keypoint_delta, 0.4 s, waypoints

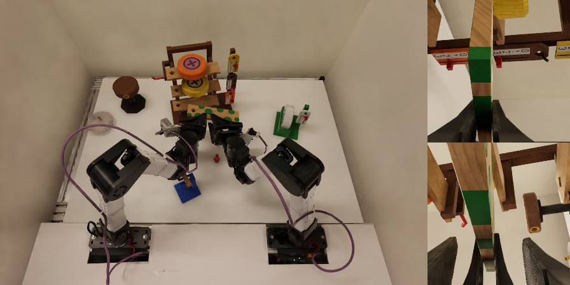R 7 798 563, -23 4 97, -16 98 -8, 46. L -35 790 575, 3 6 100, 17 -98 6, 10. Camera 964, 1 86 50, 100 -1 0

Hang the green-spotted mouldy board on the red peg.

R501496501505493500503502500 L500498500498508499502489500
